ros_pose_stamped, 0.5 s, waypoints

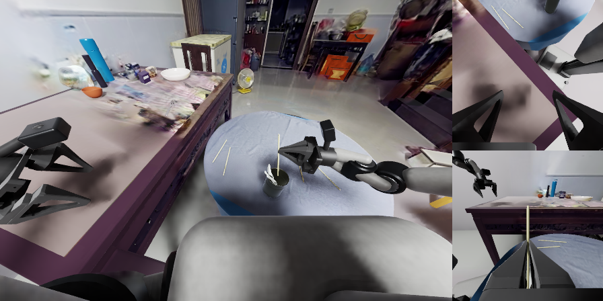R 355 -115 235, 26 96 -7, 96 -26 0, 4. L 210 360 285, 27 -42 -86, -85 -53 0, 89. Base. Camera 63 62 531, 70 0 -71, 0 -100 0
right_pose: {position: {x: 0.3548, y: -0.1145, z: 0.2347}, orientation: {x: -0.583, y: -0.444, z: -0.541, w: 0.413}}
right_gripper: {position: 0.0038}
left_pose: {position: {x: 0.2104, y: 0.3604, z: 0.2853}, orientation: {x: 0.846, y: -0.466, z: 0.227, w: 0.126}}
left_gripper: {position: 0.0893}
base: {forward: 0.0000, left: 0.0000, turn_left: 0.000}

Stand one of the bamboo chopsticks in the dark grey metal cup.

right_pose: {position: {x: 0.3466, y: -0.1311, z: 0.1609}, orientation: {x: -0.590, y: -0.441, z: -0.535, w: 0.414}}
right_gripper: {position: 0.0000}
left_pose: {position: {x: 0.2103, y: 0.3606, z: 0.2851}, orientation: {x: 0.846, y: -0.466, z: 0.227, w: 0.125}}
left_gripper: {position: 0.0892}
